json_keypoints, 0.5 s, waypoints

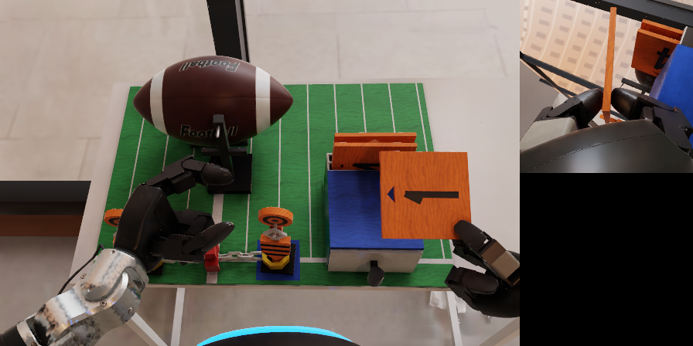R 280 -230 136, 64 69 34, 43 5 -90, 6, tips -11 80 125, -11 94 123, -48 44 59. L 268 55 263, 3 -97 25, 100 2 -1, 48, tips 12 58 125, 13 117 133, 47 44 55. Camera 3 -6 757, 52 3 -85, -3 -100 -5
{"right": {"points": [203.5, -312.2, 94.9, 274.8, -230.2, 147.3, 285.9, -229.0, 124.2], "thumb": [-11.1, 79.6, 124.7], "index": [-10.7, 93.9, 122.9], "middle": [-48.2, 43.9, 59.0]}, "left": {"points": [265.4, 170.8, 233.1, 302.5, 55.5, 262.7, 234.4, 53.9, 263.5], "thumb": [11.8, 58.3, 125.2], "index": [13.0, 117.0, 133.1], "middle": [47.4, 44.3, 54.9]}}

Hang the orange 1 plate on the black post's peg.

{"right": {"points": [229.3, -248.3, 114.4, 274.0, -174.1, 198.1, 289.4, -171.9, 185.5], "middle": [-48.2, 43.9, 58.9]}, "left": {"points": [267.6, 154.6, 237.0, 297.1, 37.1, 264.5, 232.6, 38.8, 265.5], "thumb": [12.0, 57.5, 125.2], "index": [13.2, 117.8, 133.2]}}
